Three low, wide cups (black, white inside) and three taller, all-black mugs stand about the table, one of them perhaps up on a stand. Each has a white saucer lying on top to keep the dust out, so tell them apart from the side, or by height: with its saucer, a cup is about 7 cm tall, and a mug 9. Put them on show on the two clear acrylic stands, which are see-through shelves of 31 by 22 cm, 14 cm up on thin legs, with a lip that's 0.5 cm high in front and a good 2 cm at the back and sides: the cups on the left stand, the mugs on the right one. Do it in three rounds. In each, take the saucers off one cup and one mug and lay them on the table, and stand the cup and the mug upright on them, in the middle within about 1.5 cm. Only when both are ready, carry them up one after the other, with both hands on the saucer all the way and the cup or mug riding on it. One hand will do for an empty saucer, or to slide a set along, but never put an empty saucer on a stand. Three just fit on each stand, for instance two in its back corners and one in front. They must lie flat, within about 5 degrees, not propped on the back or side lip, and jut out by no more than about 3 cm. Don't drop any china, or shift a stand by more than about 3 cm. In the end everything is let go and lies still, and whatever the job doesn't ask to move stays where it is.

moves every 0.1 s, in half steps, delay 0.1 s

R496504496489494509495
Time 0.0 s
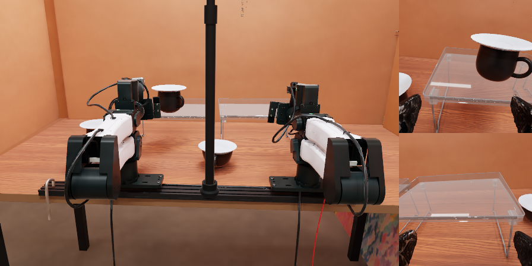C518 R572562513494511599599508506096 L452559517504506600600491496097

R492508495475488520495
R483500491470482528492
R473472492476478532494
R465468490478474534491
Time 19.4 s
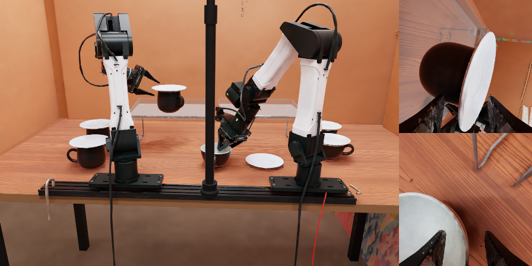C518 R521599514458587526572514567037 L460550549583545533541411520048

L500504498
L500504498
hold
hold
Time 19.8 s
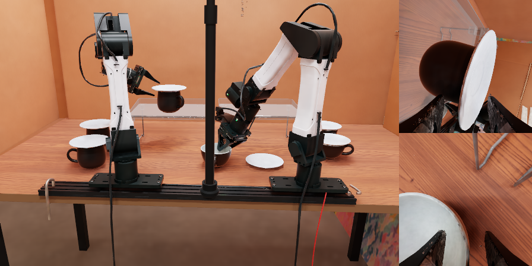C518 R521599514458587526572515568037 L460551549583545532541411521048

hold
R500500500500500500463 L500500500502500500460
R500500500500500500463 L500500500502500500460
R500500500500500500488 L500500500500500500475
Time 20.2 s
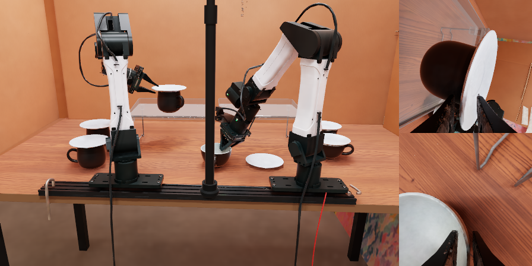C518 R520599513458587526572515568011 L460551548583546532541411521016

R500500500500500500493 L500498502500500500493
R500500500500500500493
R500500500500500500493 L496506502
L496506502
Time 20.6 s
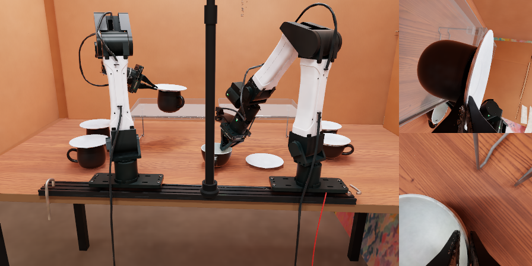C518 R521599513458587526572515568008 L460550548583544533540410520005

R500470500 L496474502
R500442500 L494440500
R498430504504512502493 L499420490506504500496
R491420521514526505493 L507410481518508493496
R490416533519538509493 L517422461523510488497
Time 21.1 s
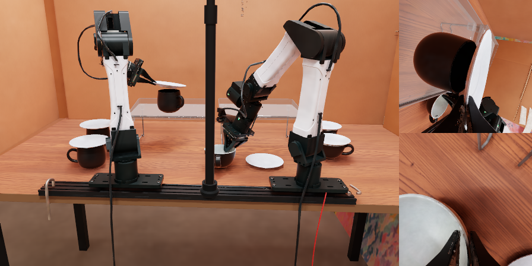C518 R524598509463591521575516565008 L460545546582549530543413525005

R494416528517546509493 L524426448531510488497
R500420526517550509493 L533432432533510486497
R506422526517552509493 L539446421527510482497
R512424525519554509493 L537468421521508483497
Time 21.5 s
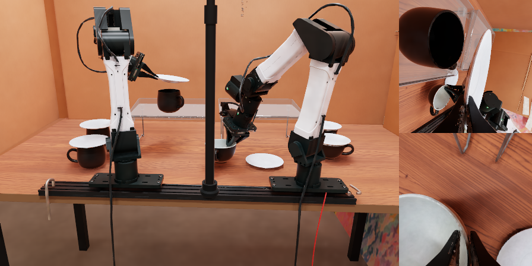C518 R526593509470591529586513549008 L464538536583547528545412517005

R518426523519554509493 L535480425519506483497
R521428519519554509493 L533490428517506485497
R527432516519556509493 L533494430517504485497
R531434514519556509493 L532504434515504485497
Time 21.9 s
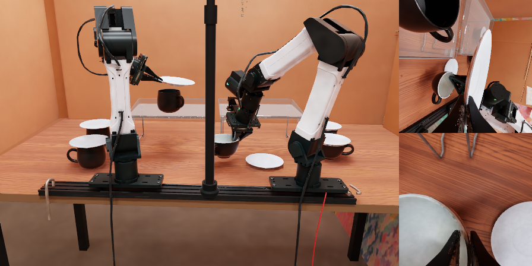C518 R531589508480591537596511526008 L469540522585546527544411512005

R535438514519556509493 L532512438513502487497
R539442511519554509493 L530522448511502487497
R541446509519554509493 L531530452509500489497
R543450507519554507493 L527540458505500490497
